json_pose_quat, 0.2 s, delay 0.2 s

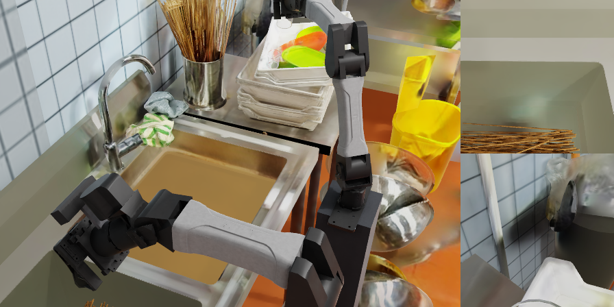R 375 -765 535, 59 -72 -37, -77 -63 0, 58. L 338 311 497, 76 1 -65, 2 -100 0, 72. Camera -166 816 1287, 33 -71 -62, -91 -42 0
{"right": {"position": [0.375, -0.765, 0.535], "rotation": [0.240, 0.747, -0.354, 0.509], "gripper": 0.058}, "left": {"position": [0.338, 0.311, 0.497], "rotation": [0.002, -0.908, -0.009, -0.420], "gripper": 0.072}}

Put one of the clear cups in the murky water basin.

{"right": {"position": [0.370, -0.760, 0.530], "rotation": [0.227, 0.765, -0.363, 0.481], "gripper": 0.057}, "left": {"gripper": 0.073}}
